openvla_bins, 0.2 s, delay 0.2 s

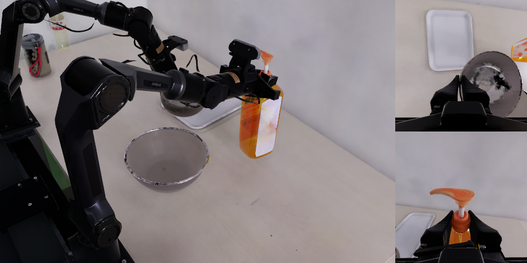R 166 -130 955, 70 -22 68, 69 46 -57, 34. L -72 -135 1148, 33 64 69, 58 44 -68, 8. Camera 763, 1 -78 -63

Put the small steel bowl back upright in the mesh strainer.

128 128 128 128 128 128 0 122 152 100 128 134 133 0
